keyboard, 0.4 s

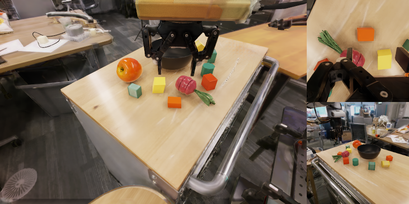R 47 194 296, 0 100 0, -99 0 12, 69. Camera 299, -2 70 71, 100 3 0

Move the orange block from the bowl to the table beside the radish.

esc
